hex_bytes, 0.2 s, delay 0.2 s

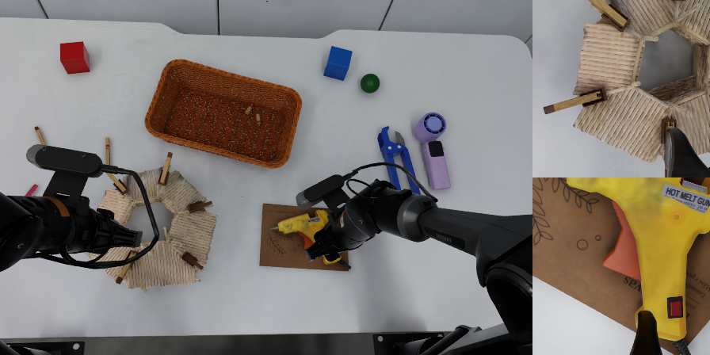R 192 806 212, -1 100 5, 86 -1 50, 50. L -182 618 177, 14 95 29, 98 -9 -18, 22. Camera 862, 7 92 38, 100 -7 0

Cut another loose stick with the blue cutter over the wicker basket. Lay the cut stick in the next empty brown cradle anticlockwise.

87E9247E278D8D488E7F794078985B84E834779C67
